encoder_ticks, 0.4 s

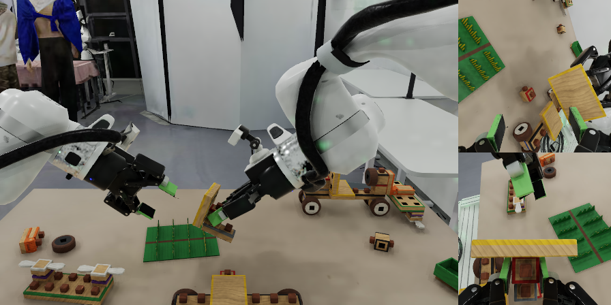R joints 2 0 27 -129 72 133 -93, 459 -5 165, 1 80 -59, 96 -17 -21, 32. L joints 3 -4 -20 -131 -68 126 43, 494 100 169, 5 -80 -60, -28 -59 76, 81. Camera -138 -20 528, 93 -1 -36, -1 -100 0
2068,2045,2361,577,2868,3556,989,32,2081,2004,1823,557,1277,3484,2532,81

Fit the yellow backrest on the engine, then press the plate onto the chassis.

2090,2029,2387,593,2671,3595,1445,0,2116,2018,1869,548,1374,3501,2732,76
